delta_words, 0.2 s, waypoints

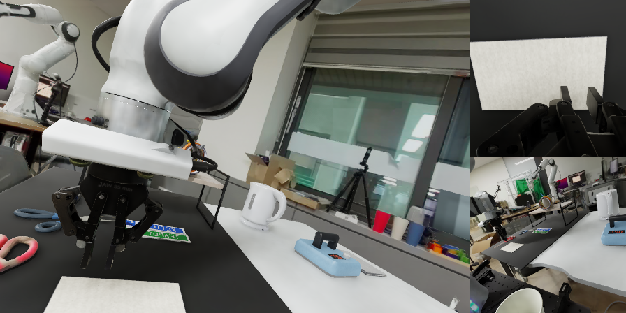R -135 190 317, 5 100 3, -94 6 -33, 25. Camera 264, 0 0 100, 95 -30 0

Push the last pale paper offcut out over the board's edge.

R left 25 down 13 near 11 tipnear 1 ccw 2 open 1
